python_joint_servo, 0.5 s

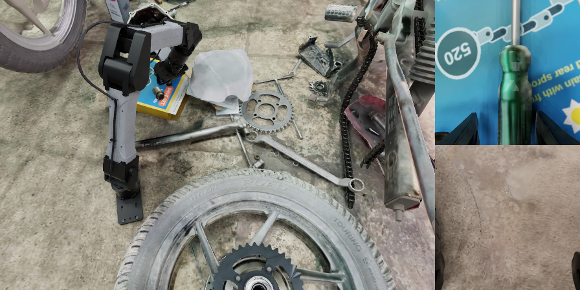R joints -14 76 99 -84 -6 -11, 273 -449 309, 49 -2 -87, -2 -100 1, 98. L joints 53 120 93 -62 -30 -67, 172 773 66, -40 32 -86, 82 55 -18, 46. Camera 184 6 779, 12 53 -84, 97 -24 -1
right.servo_j([-0.241, 1.326, 1.724, -1.457, -0.099, -0.192])
right.gripper.move(0.098)
left.servo_j([0.927, 2.098, 1.630, -1.085, -0.531, -1.177])
left.gripper.move(0.046)

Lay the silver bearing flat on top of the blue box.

left.servo_j([0.829, 1.981, 1.751, -1.352, -0.388, -1.172])
left.gripper.move(0.052)
